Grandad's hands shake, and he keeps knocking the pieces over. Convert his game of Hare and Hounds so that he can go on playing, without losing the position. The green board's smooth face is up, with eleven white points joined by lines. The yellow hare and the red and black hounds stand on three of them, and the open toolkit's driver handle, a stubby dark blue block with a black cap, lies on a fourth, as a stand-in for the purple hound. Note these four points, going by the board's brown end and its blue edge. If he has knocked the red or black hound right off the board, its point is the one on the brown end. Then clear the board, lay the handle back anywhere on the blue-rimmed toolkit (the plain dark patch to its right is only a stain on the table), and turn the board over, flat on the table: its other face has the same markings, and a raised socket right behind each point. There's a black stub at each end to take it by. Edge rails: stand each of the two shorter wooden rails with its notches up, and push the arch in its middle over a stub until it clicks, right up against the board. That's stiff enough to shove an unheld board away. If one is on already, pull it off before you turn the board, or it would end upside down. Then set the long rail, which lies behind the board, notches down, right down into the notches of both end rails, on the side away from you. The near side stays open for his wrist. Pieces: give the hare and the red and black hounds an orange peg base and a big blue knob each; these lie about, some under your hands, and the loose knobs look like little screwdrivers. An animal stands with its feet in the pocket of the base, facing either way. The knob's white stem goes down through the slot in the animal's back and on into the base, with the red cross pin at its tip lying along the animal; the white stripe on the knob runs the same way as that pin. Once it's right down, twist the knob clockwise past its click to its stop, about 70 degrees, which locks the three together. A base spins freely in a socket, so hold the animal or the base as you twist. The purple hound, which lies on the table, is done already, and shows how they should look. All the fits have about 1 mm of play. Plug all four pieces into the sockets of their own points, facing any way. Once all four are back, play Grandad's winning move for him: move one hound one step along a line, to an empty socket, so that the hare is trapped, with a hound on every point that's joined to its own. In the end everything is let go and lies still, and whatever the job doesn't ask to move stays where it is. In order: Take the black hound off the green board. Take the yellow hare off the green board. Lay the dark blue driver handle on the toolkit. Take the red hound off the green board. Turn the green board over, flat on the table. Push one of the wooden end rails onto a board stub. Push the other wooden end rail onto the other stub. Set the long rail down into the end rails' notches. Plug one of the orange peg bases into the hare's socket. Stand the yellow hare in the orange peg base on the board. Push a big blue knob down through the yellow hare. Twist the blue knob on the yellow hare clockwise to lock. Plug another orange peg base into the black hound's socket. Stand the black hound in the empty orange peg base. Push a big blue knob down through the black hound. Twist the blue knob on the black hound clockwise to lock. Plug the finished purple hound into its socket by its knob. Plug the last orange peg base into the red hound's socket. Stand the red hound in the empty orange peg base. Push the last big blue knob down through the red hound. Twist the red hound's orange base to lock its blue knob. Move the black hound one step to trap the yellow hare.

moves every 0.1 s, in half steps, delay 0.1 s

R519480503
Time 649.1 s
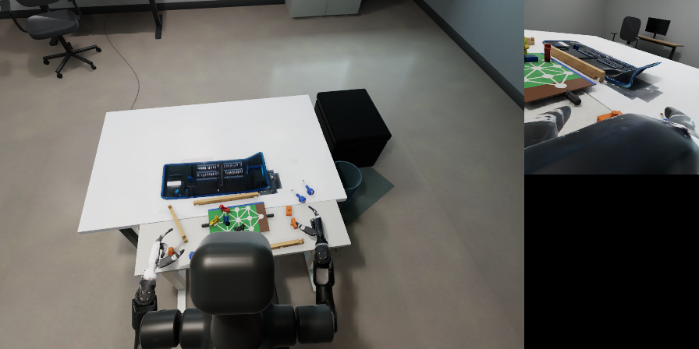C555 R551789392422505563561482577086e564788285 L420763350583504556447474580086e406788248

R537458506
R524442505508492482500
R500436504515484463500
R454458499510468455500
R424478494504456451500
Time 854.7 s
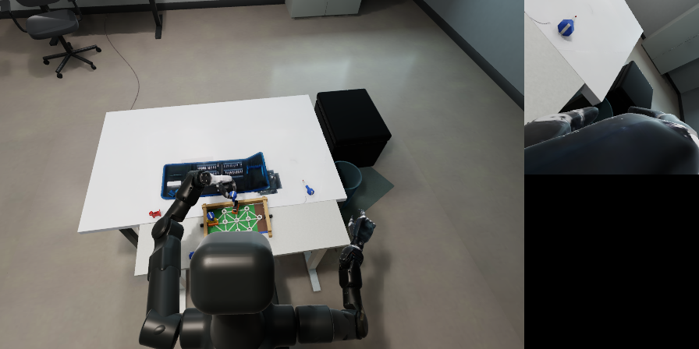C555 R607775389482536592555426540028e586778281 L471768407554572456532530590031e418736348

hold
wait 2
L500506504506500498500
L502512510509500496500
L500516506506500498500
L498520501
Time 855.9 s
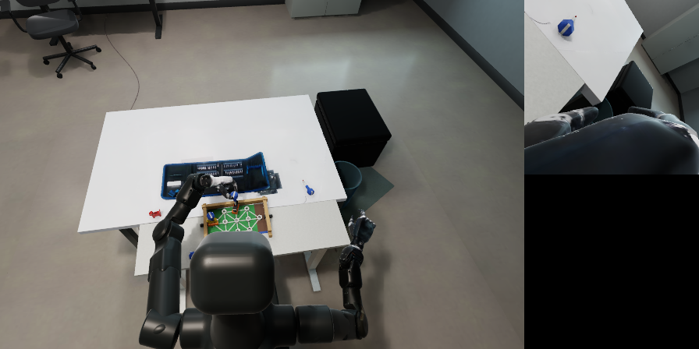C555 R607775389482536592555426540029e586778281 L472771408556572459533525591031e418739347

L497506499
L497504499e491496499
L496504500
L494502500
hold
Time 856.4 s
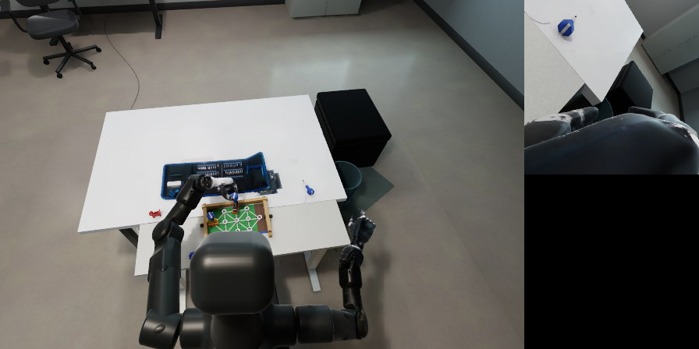C555 R607775389482536592555426540029e586778281 L472773408555573459534526591031e418739347

hold
hold
hold
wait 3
L498504496
L497506493
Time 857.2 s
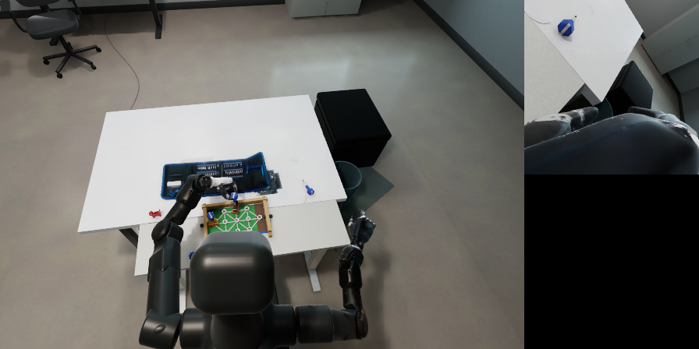C555 R607775389482536592555426540029e586778281 L472773408555573459533525591031e418739347

L498512494
L498520496
L499516498
L501514497502500499500
L504516498
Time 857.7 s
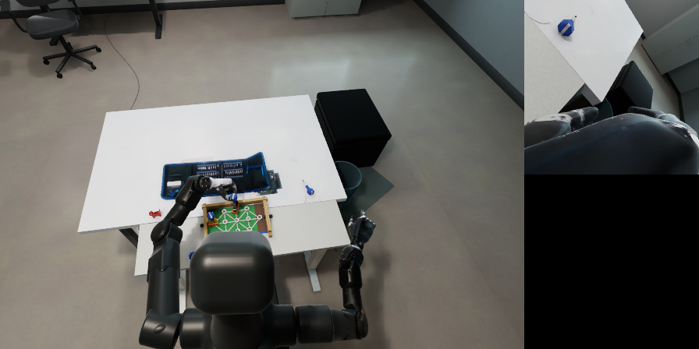C555 R607775389482536592555426540029e586778281 L471774408556573460533525591031e417740346

L503514497
L501508497
L504504498
L504504498
L504504498
L504504498
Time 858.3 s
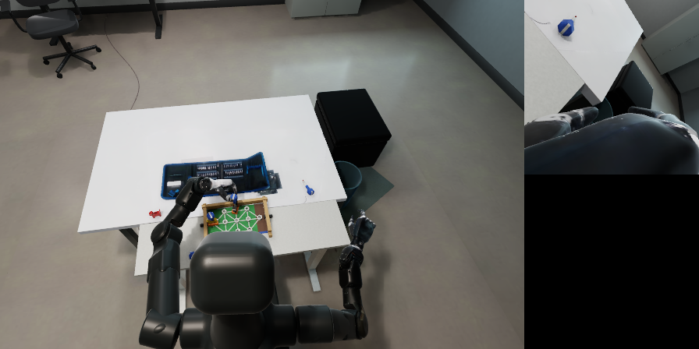C555 R607775389482536592555426540029e586778281 L472775408556573461533524591031e417741346

L502504499
hold
hold
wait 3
L500508500
L499518498
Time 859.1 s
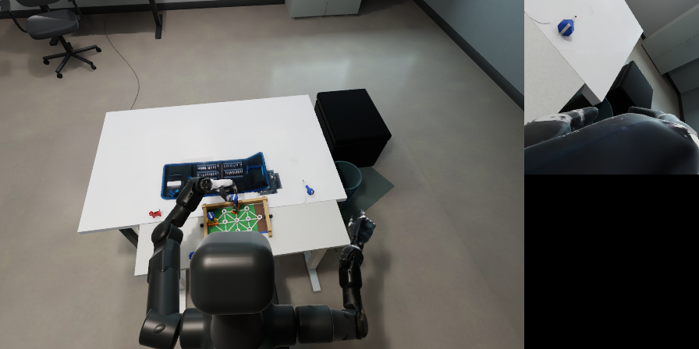C555 R607775389482536592555426540029e586778281 L472776407556573461533524591031e417741346

L497524499
L497524499
L499518498
L499514498
L500514500
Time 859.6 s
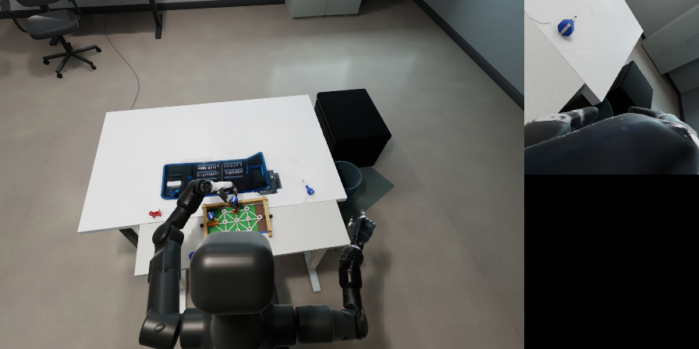C555 R607775389482536592555426540029e586778281 L472780407556573461533524591031e417743345

L500512500
L502512499503500501500
L500514500
L500512500
L500506500
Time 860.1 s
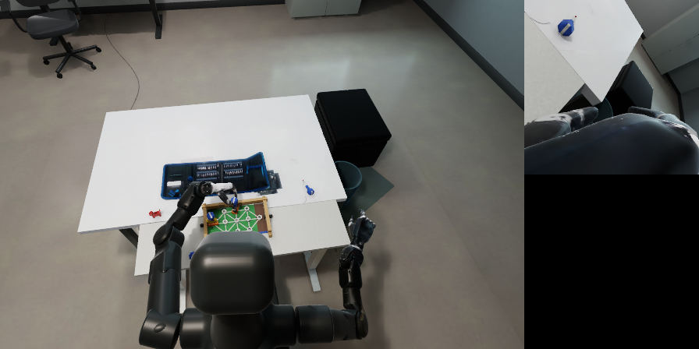C555 R607775389482536592555426540029e586778281 L472783408556574462533523592031e418745345

hold
hold
hold
L502500499500500500524
L502500499500500500524
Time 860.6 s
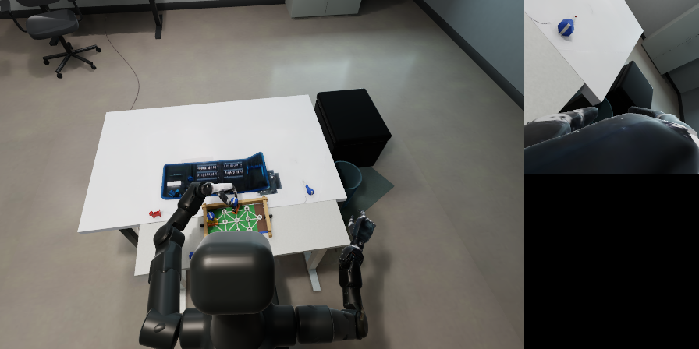C555 R607775389482536592555426540029e586778281 L472784408556574462533523592033e418745345

L500502500500500500514
L500500500500500500505
hold
hold
hold
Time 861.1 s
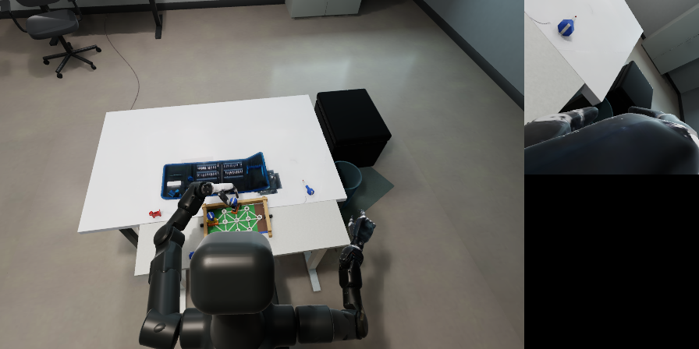C555 R607775389482536592555426540029e586778280 L472784408556574462533523592046e418745345

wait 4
R480492489497494488521 L498500501500500500506
R463484478493488477521 L498500501500500500506
R437486472488478460512 L500500500500500500505
R426498468482472447500e517488458
R401510469481468449500e505498464
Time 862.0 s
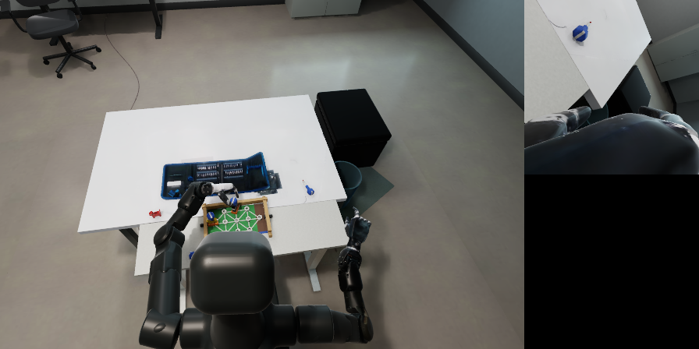C555 R599772386481544588534419548046e588776277 L472784408556574462533523592049e418745345

R383516472484466457500
R368522479488466466500
R367522481492468469500e472522494
R369522487493472473500e453534502
R364526491494474481500
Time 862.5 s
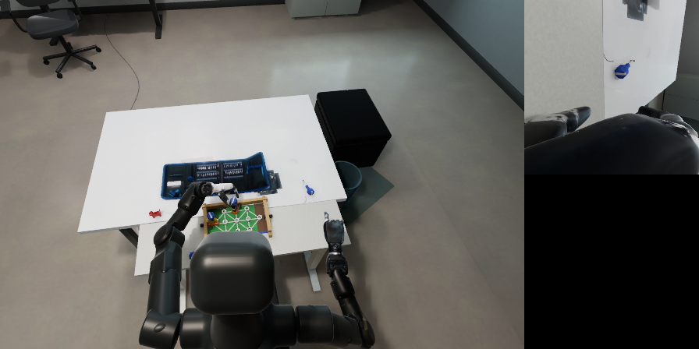C555 R571775381479560577488420559046e588777273 L472784408556574462533523592049e418745345

R362526496495474483500 L488476503
R362520500497472482500 L477454503
R362518505499472481500e438534532 L476450504521510513500
R362518507501474480500e428536534 L484454502538522525500
R361520509502478484500 L495470498543528536500
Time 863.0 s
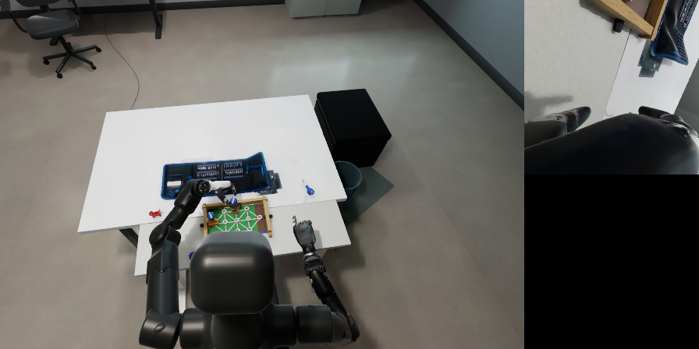C555 R540782380476568570460428557046e577783278 L469778408549580465536518592049e414742345

R361520514501478482500 L498482496542528539500
R361518518504478479500 L506484493540530540500
R359514521505478476500 L508488493540530540500
R360514523509478468500 L511490491540530540500e500500500
R363512524513480462500 L515492489538530541500e504504500
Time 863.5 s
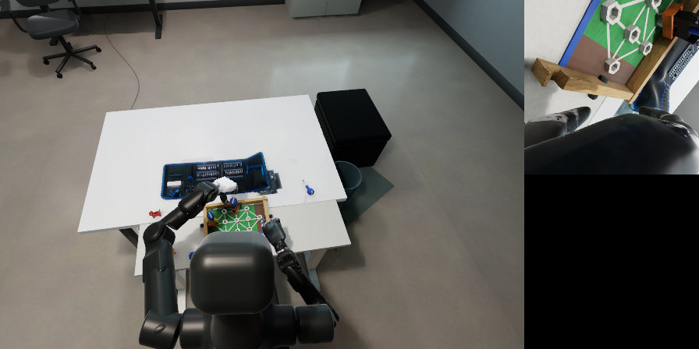C555 R508788383479571568437438546046e562788290 L469775407512599491555501584049e410739345

R377508527518480454500 L521498483537528539500
R391504525521480446500 L523504482536528539500
R407502527525482440500 L523502482538528541500
R416502528528484441500 L522502485540526540500
R415506535528484441500 L520502485541522542500e519520499
